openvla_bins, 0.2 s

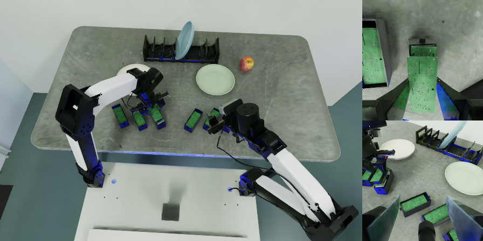R 126 -35 810, -47 -41 78, 84 -47 26, 63. L -115 -38 973, 14 44 89, 88 -47 10, 36. Camera 920, 2 -46 -89

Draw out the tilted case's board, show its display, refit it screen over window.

128 128 128 128 128 128 187 125 131 128 127 125 130 0
